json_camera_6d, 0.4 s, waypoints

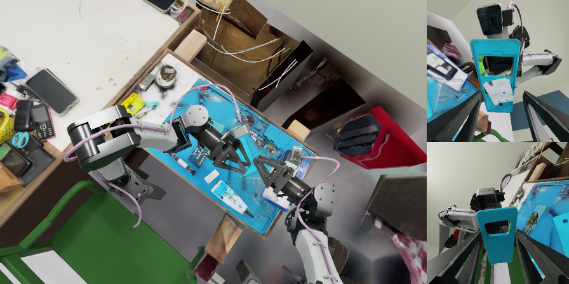R 125 51 762, -76 -61 20, 30 -5 95, 53. L 84 65 770, 76 63 -13, -31 17 -94, 66. Camera 963, 0 -24 -97
{"right": {"position": [0.125, 0.051, 0.762], "rotation": [0.574, -0.788, -0.223, 0.298, -0.053, 0.953], "gripper": 0.053}, "left": {"position": [0.084, 0.065, 0.770], "rotation": [0.570, -0.754, -0.326, -0.307, 0.172, -0.936], "gripper": 0.066}}

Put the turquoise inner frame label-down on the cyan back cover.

{"right": {"position": [0.139, 0.055, 0.766], "rotation": [0.570, -0.807, -0.156, 0.317, 0.041, 0.948], "gripper": 0.050}, "left": {"position": [0.060, 0.045, 0.772], "rotation": [0.599, -0.763, -0.243, -0.238, 0.121, -0.964], "gripper": 0.066}}
